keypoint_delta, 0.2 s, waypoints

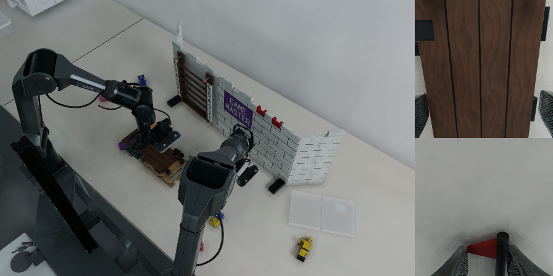R 17 991 632, -27 94 22, -67 -2 -74, 36. L -182 964 691, 0 100 1, -67 1 -75, 98. Camera 1010, -1 79 61, 100 1 0

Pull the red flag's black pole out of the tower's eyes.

R507490498516500515491502489 L495470515527501481483497522
